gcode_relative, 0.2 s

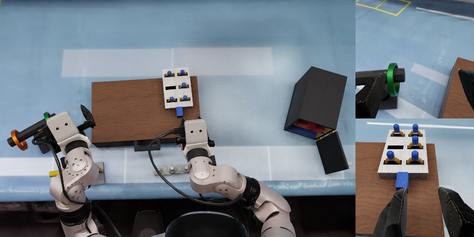R 320 -2 113, 88 9 -47, 11 -99 1, 32. L 319 301 156, 78 42 -47, 47 -88 0, 83. Camera 98 33 940, 27 0 -96, 0 -100 0

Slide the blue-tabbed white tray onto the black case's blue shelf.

T1 G91 G1 X-0.1 Y8.2 Z-4.9 A0.1 B0.0 C0.1 S32.8
T2 G91 G1 X0.0 Y0.0 Z0.0 A0.0 B0.0 C0.0 S83.6
